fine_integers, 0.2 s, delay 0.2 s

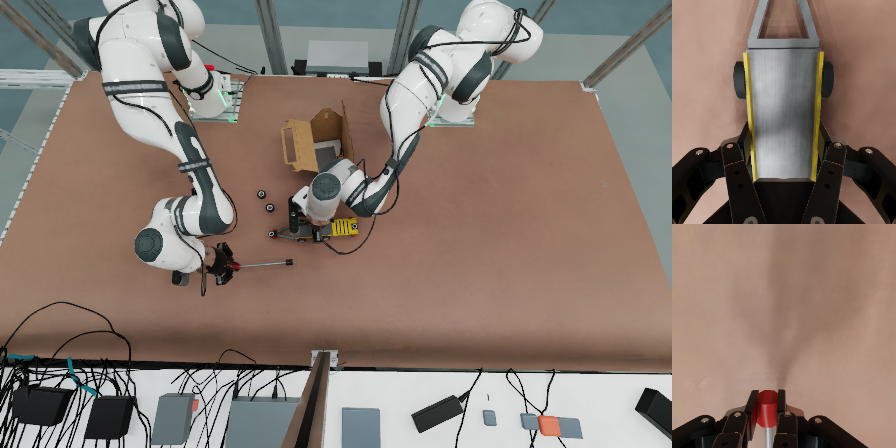R 703 -312 52, -2 13 -99, -99 -13 0, 20. L 556 -50 19, 0 -16 -99, -99 -10 1, 63. Camera 839 28 932, -32 0 -95, -2 100 1
70305,-31222,5230,-22936,20109,1567,1964,55626,-4990,1925,22446,-20183,1667,6322

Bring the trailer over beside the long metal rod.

70305,-31224,5230,-22937,20108,1566,0,55838,-5304,1593,22401,-20175,1849,2286
